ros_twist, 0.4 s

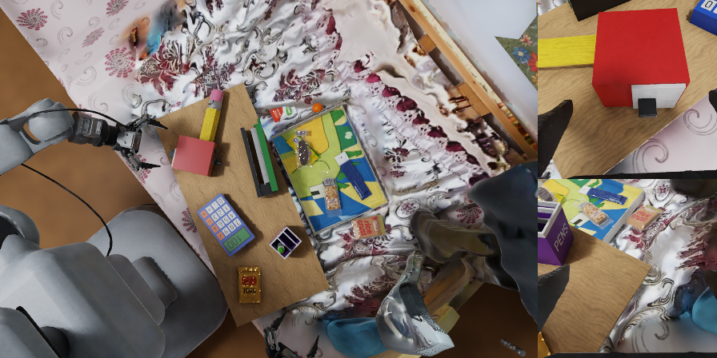R 294 -331 247, 79 21 -58, 26 -97 1, 100. L 294 255 191, 47 -53 -70, -75 -66 -1, 100. Camera 438 -45 1390, 2 5 -100, 78 -63 -1

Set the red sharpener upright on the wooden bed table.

right_twist: {linear: {x: 0.000, y: 0.000, z: 0.000}, angular: {x: 0.00, y: 0.00, z: 0.00}}
right_gripper: {position: 0.100}
left_twist: {linear: {x: -0.001, y: -0.007, z: -0.007}, angular: {x: 0.01, y: 0.03, z: -0.07}}
left_gripper: {position: 0.100}
